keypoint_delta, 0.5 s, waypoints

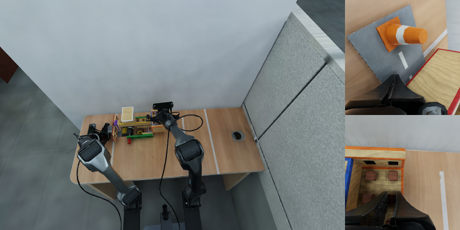R -43 919 591, -3 87 50, 99 -3 10, 13. L -379 1010 532, 28 76 58, 27 -65 71, 0. Camera 1026, 0 83 56, 100 0 0

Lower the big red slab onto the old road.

R529500500514499502488501499 L493521491491508494492507492
